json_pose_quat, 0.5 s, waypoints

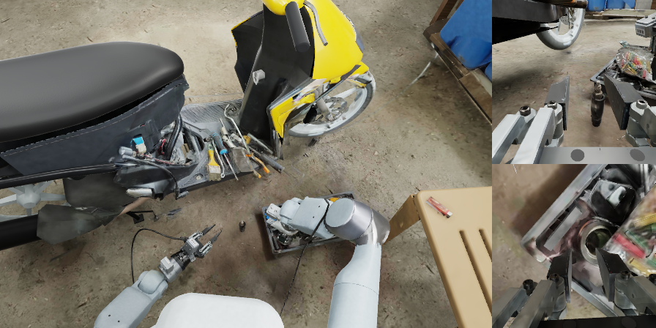R 476 -162 66, 1 0 -100, 90 -43 1, 25. L 455 102 169, 76 -64 -9, -64 -77 -1, 34. Camera 50 -22 1434, 48 3 -88, 10 -100 2
{"right": {"position": [0.476, -0.162, 0.066], "rotation": [0.002, 0.846, 0.534, 0.003], "gripper": 0.025}, "left": {"position": [0.455, 0.102, 0.169], "rotation": [0.228, 0.694, -0.254, 0.634], "gripper": 0.034}}

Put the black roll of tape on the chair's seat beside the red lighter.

{"right": {"position": [0.475, -0.163, 0.037], "rotation": [0.002, 0.846, 0.533, 0.002], "gripper": 0.024}, "left": {"position": [0.455, 0.103, 0.169], "rotation": [0.228, 0.694, -0.253, 0.634]}}
